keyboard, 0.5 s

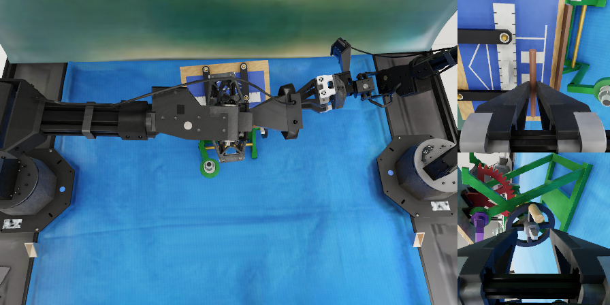R 152 663 383, -95 29 -8, 27 93 25, 35. L -6 562 296, -3 86 51, 12 51 -85, 5. Camera 771, 0 93 36, 100 0 0

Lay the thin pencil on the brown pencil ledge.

L> f1 x5
